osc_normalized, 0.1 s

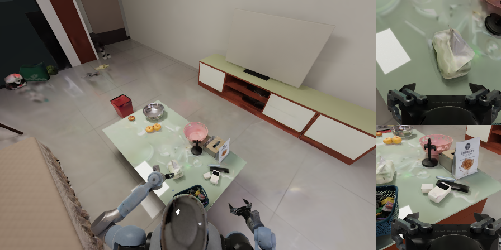R 299 -331 218, 78 22 -59, 28 -96 1, 103. L 487 160 163, 48 -13 -87, 17 -96 23, 103. Camera -74 -6 1340, 69 1 -72, 2 -100 1

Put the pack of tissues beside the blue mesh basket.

[0.000, 0.000, 0.000, 0.000, 0.000, 0.000, -1.00, 0.136, -0.105, -0.029, 0.022, 0.121, 0.093, -1.00]
